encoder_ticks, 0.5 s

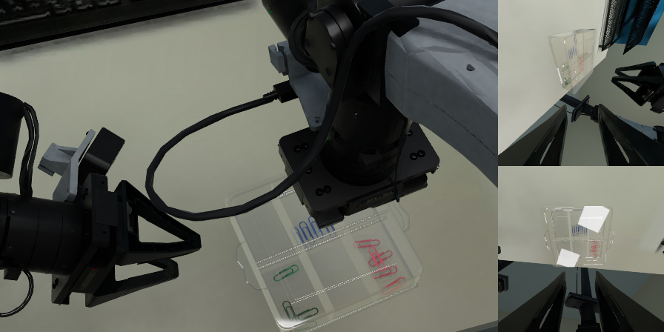R joints 29 98 85 -76 0 5, 274 -79 145, 1 1 -100, 40 -92 0, 43. L joints -5 82 40 -31 59 -28, 239 64 115, 7 -87 -49, 19 -47 86, 44. Camera 2 -7 707, 48 1 -88, 2 -100 -1
2378,3167,3011,1187,2049,2110,43,1990,2983,2506,1692,2723,1732,44

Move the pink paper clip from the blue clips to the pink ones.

done
